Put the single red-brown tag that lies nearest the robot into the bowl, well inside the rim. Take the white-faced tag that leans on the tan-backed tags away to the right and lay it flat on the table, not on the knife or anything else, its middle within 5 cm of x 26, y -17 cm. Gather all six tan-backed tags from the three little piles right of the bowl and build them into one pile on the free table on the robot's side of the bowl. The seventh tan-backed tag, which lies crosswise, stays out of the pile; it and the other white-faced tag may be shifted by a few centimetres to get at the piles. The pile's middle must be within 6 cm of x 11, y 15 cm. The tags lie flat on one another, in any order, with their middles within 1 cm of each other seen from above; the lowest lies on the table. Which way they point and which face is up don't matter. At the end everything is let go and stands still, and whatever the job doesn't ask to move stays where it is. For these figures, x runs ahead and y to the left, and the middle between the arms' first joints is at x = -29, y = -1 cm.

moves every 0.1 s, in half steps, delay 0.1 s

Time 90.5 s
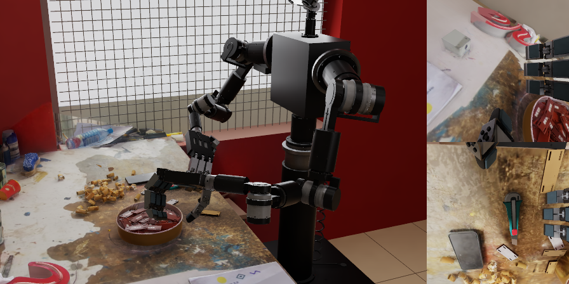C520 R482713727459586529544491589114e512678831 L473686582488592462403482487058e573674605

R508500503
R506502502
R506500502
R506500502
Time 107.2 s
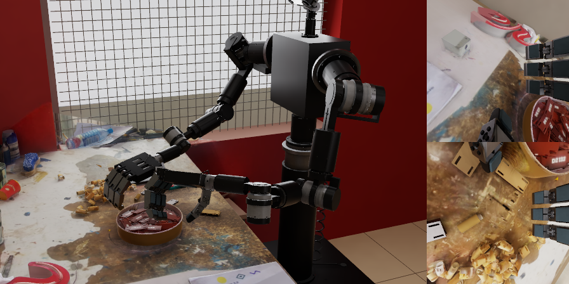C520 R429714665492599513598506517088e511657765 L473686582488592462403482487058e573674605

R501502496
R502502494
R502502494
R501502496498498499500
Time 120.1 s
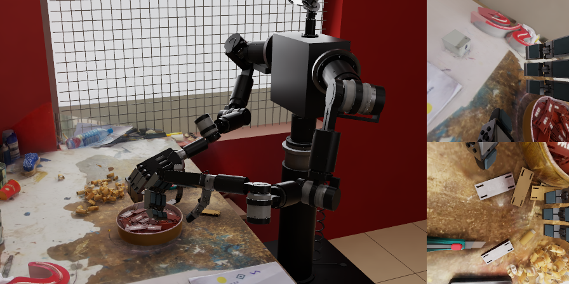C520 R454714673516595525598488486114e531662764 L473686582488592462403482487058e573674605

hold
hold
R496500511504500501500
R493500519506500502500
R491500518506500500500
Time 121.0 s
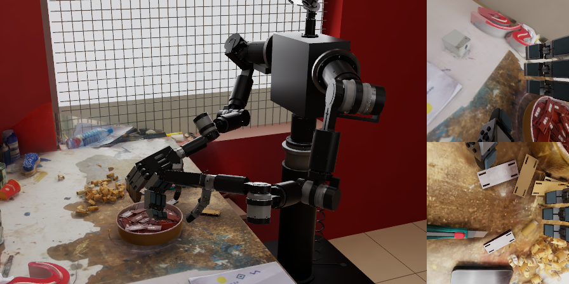C520 R452714678514594531598491485114e530663766 L473686582488592462403482487058e573674605

hold
R500472500
R500444500
R501462496
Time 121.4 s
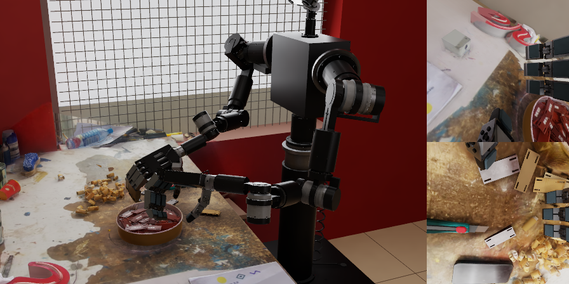C520 R451709680514593533598491484114e529664767 L473686582488592462403482487058e573674605

R504490495e491500501
Re490502503
hold
hold
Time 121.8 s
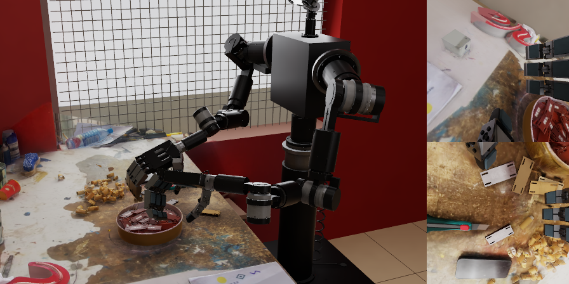C520 R452708679514594532598490485114e529664767 L473686582488592462403482487058e573674605

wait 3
R491496501499500502500e496500501
R471486502497500509500e492504505
R447472504492500521500e486510514
R429460508490498528500e483516524
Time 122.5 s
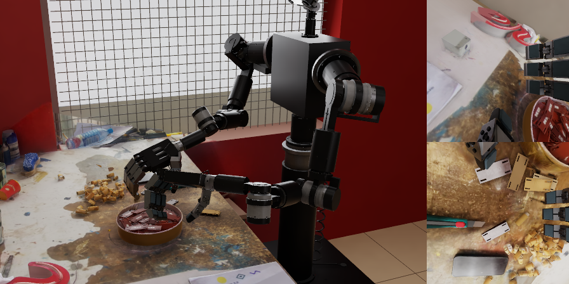C520 R446705679508596528599497484114e527665769 L473686582488592462403482487058e573674605

R418448509489494536500e478520530
R421440507488488540500e474522537
R430436506491482542500e472524543
R445440504494476540500e470524549
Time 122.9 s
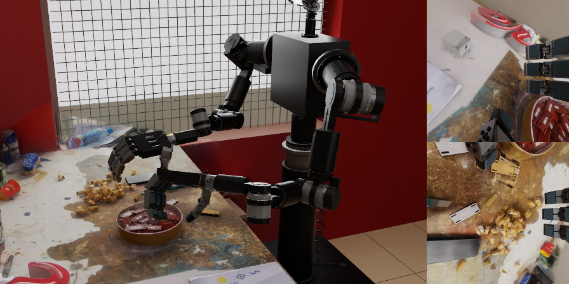C520 R430692680479596518597523491114e522669776 L473686582488592462403482487058e573674605

R466452500501468539500e470524553
R487472502509464535500e471522556
R503492503513462528500e471520556
R514514509520464522500e474516554
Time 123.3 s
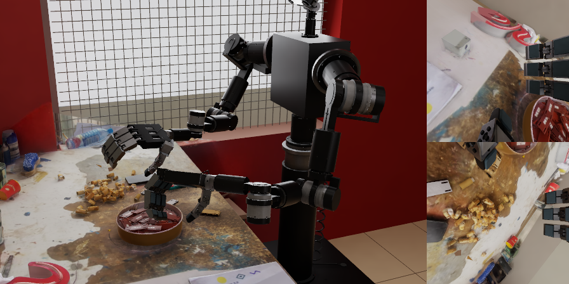C520 R427684679453587511588545517114e516673786 L473686582488592462403482487058e573674605

R519534518526468516500e477514551
R523548523526470510500e478510548
R515552535532476512500e478508548
R513552535525482503500e484506539
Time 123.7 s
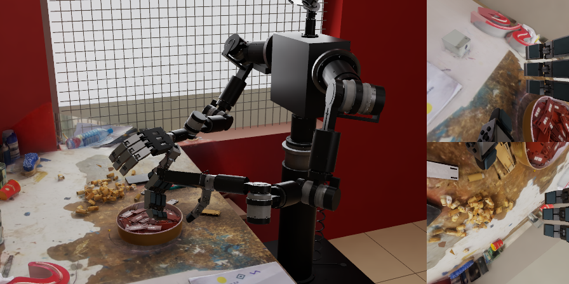C520 R432693683444581515578546543114e512676796 L473686582488592462403482487058e573674605

R505538532520488503500e490504528
R506524519511494500500e494502517
R501508509e497502508
hold
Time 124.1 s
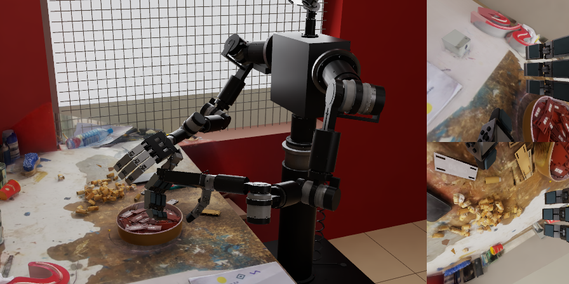C520 R433699688442579519574542552114e510676800 L473686582488592462403482487058e573674605

hold
hold
hold
R501504496501498496500e494498498
R507514488505492487500e483492489
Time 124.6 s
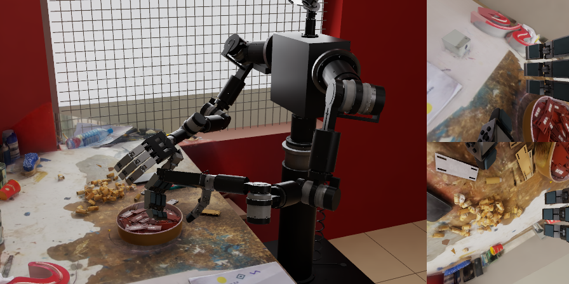C520 R433699687443580519575541552114e508676799 L473686582488592462403482487058e573674605

R513522481510486474500e470484478
R518526485516484463500e460476470
R520526497519486458500e455470467
R523522508522490457500e455468467
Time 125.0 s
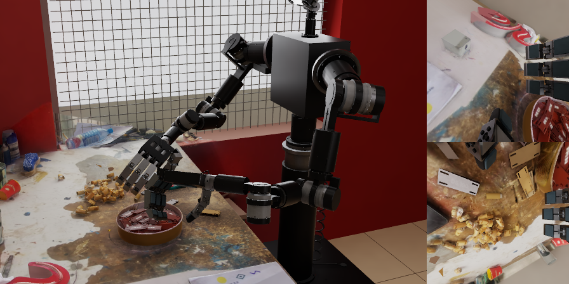C520 R438705685463590523576515563114e502672795 L473686582488592462403482487058e573674605

R522514516521494459500e458468470
R516506521518496468500e466472477
R509500516511498481500e479482486
R502498507505500493500e492492493
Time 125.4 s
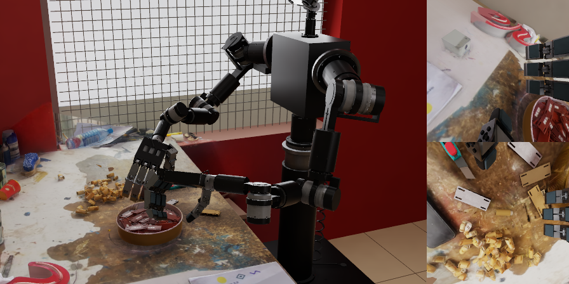C520 R442707688484593534574489566114e496667791 L473686582488592462403482487058e573674605

hold
hold
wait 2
R503514499e497500503
R505540498e496502511
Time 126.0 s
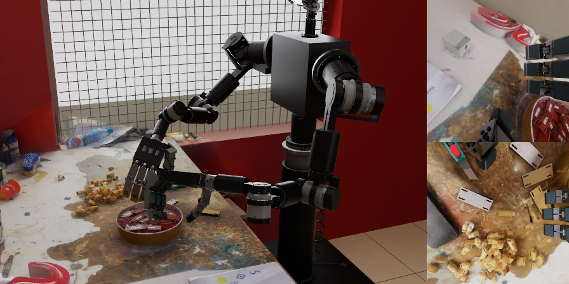C520 R441708689484593534574488566114e495666790 L473686582488592462403482487058e573674605

R504546499e496502511
R502524501e496500505
R500504500
hold
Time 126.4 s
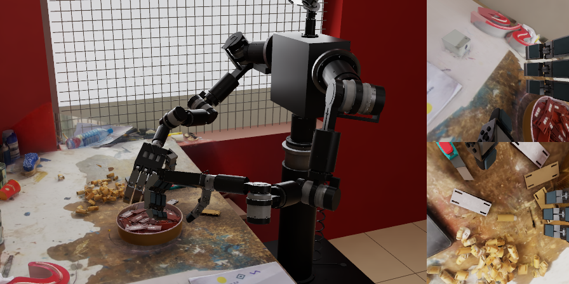C520 R442713688485593534574489566114e494667792 L473686582488592462403482487058e573674605

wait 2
R496500511
R494500523
R492502529501500503500
R491502524
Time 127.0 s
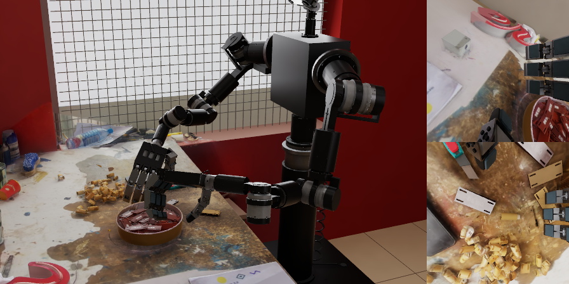C520 R441713691484593534574489566114e494667795 L473686582488592462403482487058e573674605

R491502524503500503500
R492500527
R492500529
R491502524501502503500
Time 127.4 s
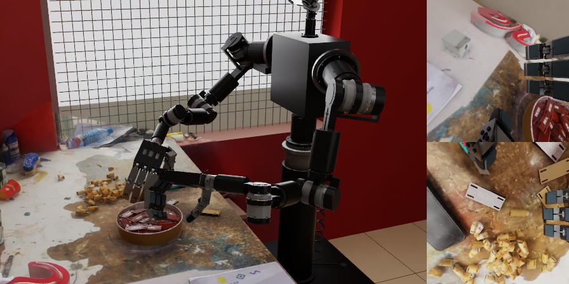C520 R440713697483592535574489566114e493668799 L473686582488592462403482487058e573674605

R492502523
R492500523
R492500521501500503500
R495502519
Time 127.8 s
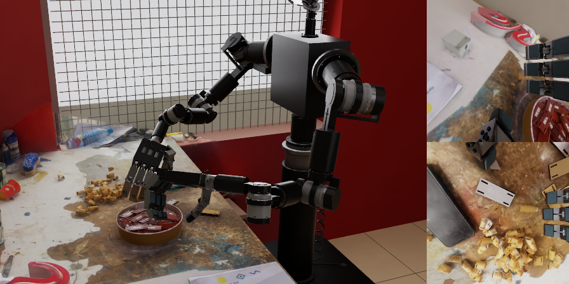C520 R438713701482592536575490565114e493669802 L473686582488592462403482487058e573674605

R496500518
R495500513
R498500506
hold
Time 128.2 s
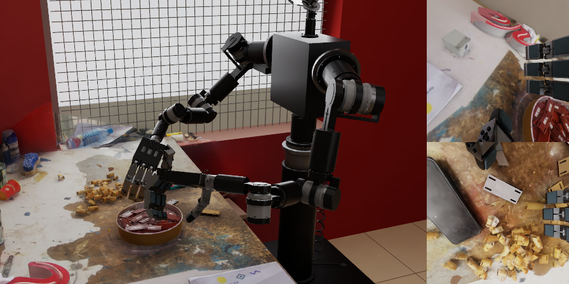C520 R437714704481591536575490565114e493670804 L473686582488592462403482487058e573674605

R500472500
R498444499
R496462499
R498488499
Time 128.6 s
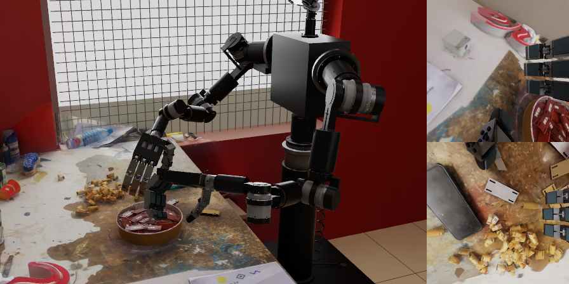C520 R437706703481591536575491565114e492669804 L473686582488592462403482487058e573674605

hold
hold
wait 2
R495502490e496496488
R484508469498500495500e490484464
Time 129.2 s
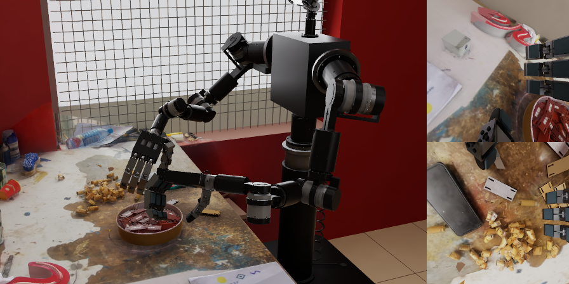C520 R437707704481591537576490565114e491668802 L473686582488592462403482487058e573674605

R480508450495498490500e484474445
R487502453495498492500e485476454
R496496475e493488478
R500496494
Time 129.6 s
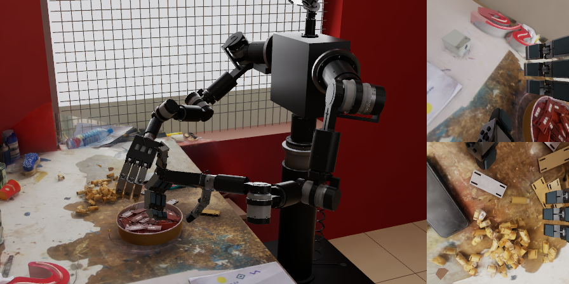C520 R433708696485593534574488566114e489665796 L473686582488592462403482487058e573674605

hold
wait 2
R499514496e502500494
R500538489e507500486
R502542488e510500484
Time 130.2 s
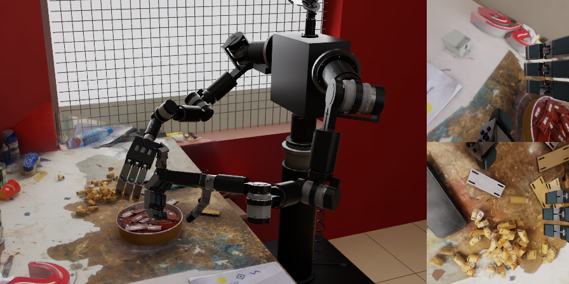C520 R433712695484592535574488566114e490665795 L473686582488592462403482487058e573674605

R505522493e505500491
R503504497
hold
hold
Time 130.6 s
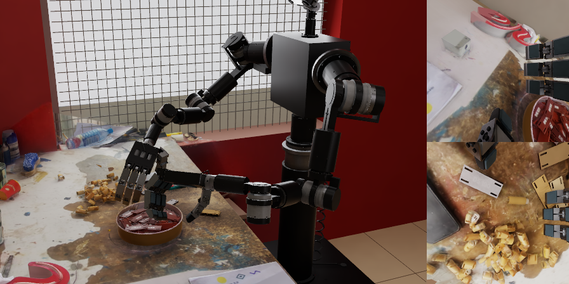C520 R433714694484593534575489566114e491665794 L473686582488592462403482487058e573674605

hold
R498500510501500503500
R496500518502502505500
R495502519504502506500
R493500519504500506500
R496500518502500505500
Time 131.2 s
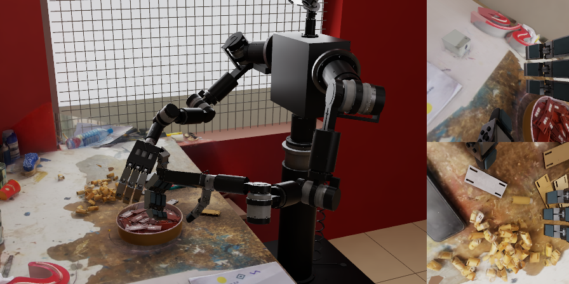C520 R433714697482592535575490565114e492666795 L473686582488592462403482487058e573674605

R497500509
hold
hold
R500472500
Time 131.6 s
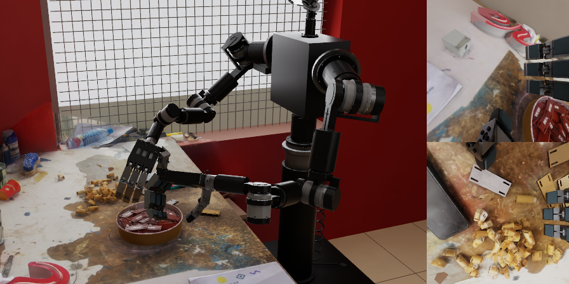C520 R433714698481591536575490565114e492667797 L473686582488592462403482487058e573674605

R500444500
R497462501
R496490501
hold
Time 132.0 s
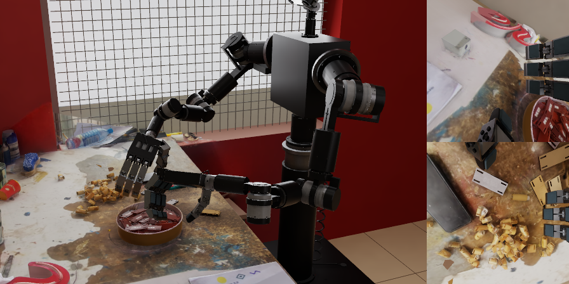C520 R433707698481591536575490565114e491666796 L473686582488592462403482487058e573674605

hold
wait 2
R491498501e498496495
R470500502503500503500e490486480
R446502502507498505500e482472462
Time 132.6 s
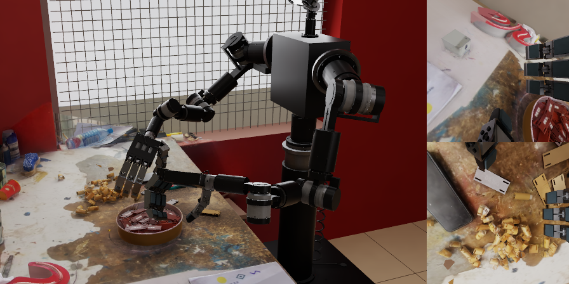C520 R430708699480590538575490565114e490664794 L473686582488592462403482487058e573674605

R439500497509494505500e477460447
R448500490507490505500e475450440
R465498479505486504500e477446441
R486496467504482501500e478442443
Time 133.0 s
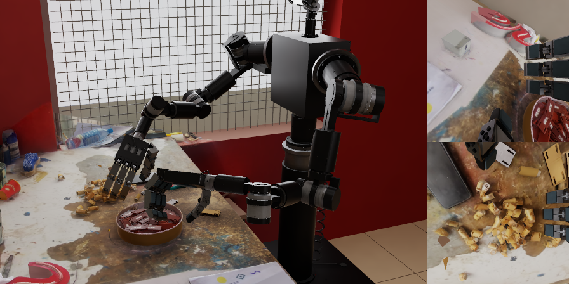C520 R418709698472586542571489569114e485656784 L473686582488592462403482487058e573674605

R503492463500480500500e482444451
R511488464498482499500e488454462
R511492474498490499500e493472478
R506496489e499490491
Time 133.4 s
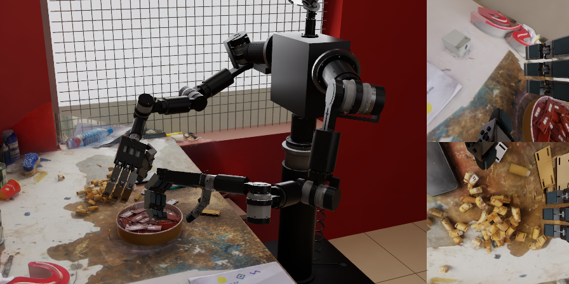C520 R419708692467586538562490577114e482647776 L473686582488592462403482487058e573674605

hold
hold
hold
hold
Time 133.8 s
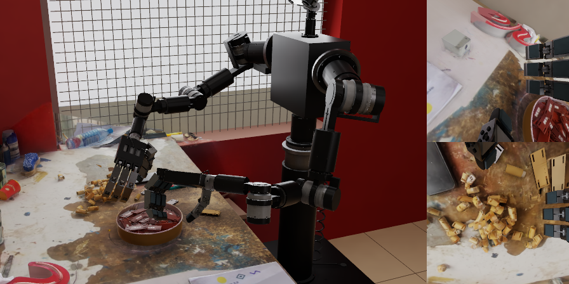C520 R419707691467587538563490577114e482645775 L473686582488592462403482487058e573674605

R501512496500498500500e495492496
R505536493e491478488
R506540494500496500500e490476488
R506520496e491486495
hold
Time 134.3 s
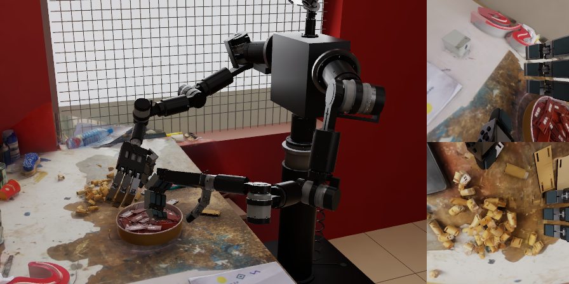C520 R419713690465586537560491579114e481643773 L473686582488592462403482487058e573674605

hold
hold
hold
R505500504
R509502505500502500500
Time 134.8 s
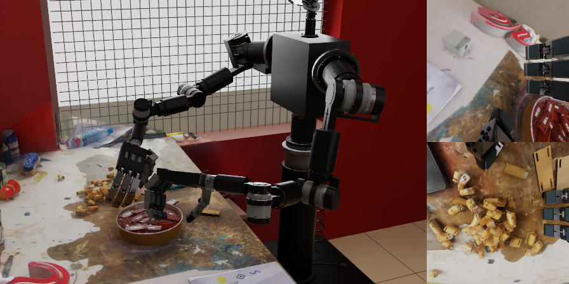C520 R420713690465586537560491579114e481643774 L473686582488592462403482487058e573674605

R514504514501494498500
R518504519500488500500
R518502521500486500500
R518504519500486500500
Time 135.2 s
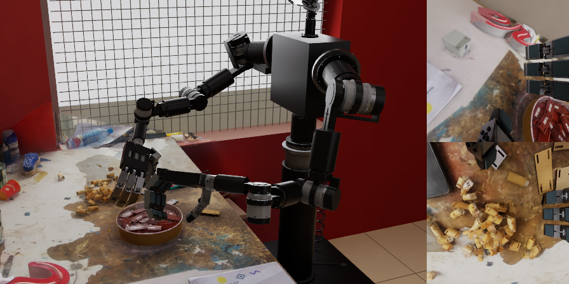C520 R423713693463586534555491583114e483647776 L473686582488592462403482487058e573674605

R510500512500492500500
R510500512501492498500
R512500513501490498500
R510500512500490500500
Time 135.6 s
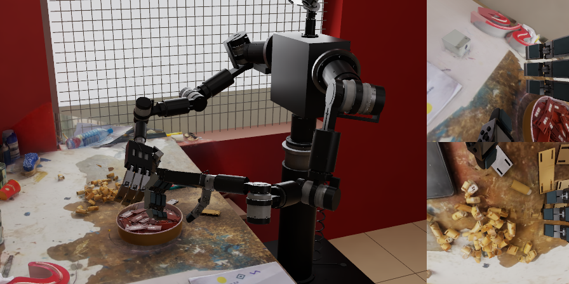C520 R426713696461587531549491587114e482648778 L473686582488592462403482487058e573674605

R511500510500492500500
R511502510500492500500
R509502510500492500500
R509500510500494500500
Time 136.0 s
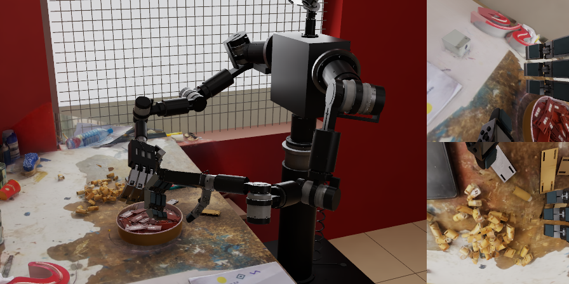C520 R428713697459586529543491590114e482649779 L473686582488592462403482487058e573674605

R510500508500494500500
R508502507500494500500
R506500506501494498500
R506500506
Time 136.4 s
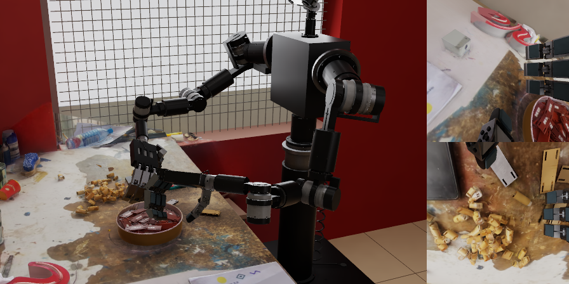C520 R429713699458587527540491591114e482649780 L473686582488592462403482487058e573674605

R507500505500496500500
R507502505
R505500504500496500500
R503502503
